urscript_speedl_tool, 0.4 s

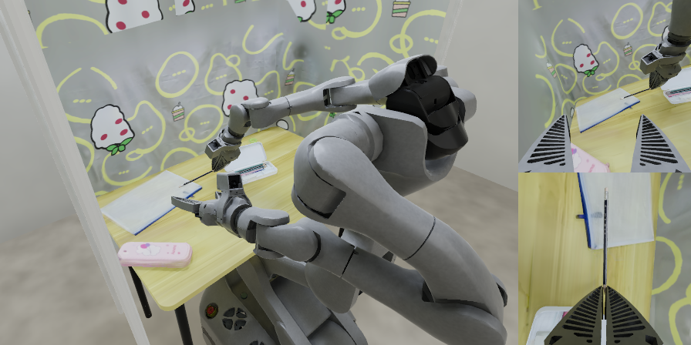R -173 708 1065, -38 86 33, -62 -50 60, 3. L -174 561 697, -59 34 73, 81 28 52, 119. Camera 765, 0 56 83, 100 0 0

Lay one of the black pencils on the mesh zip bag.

speedl(in_tool([0.218, 0.085, 0.067, -0.27, 0.14, -0.30]), a=5) # right
rq_move(255) # right
speedl(in_tool([0.000, 0.000, 0.000, 0.00, 0.00, 0.00]), a=5) # left
rq_move(2) # left
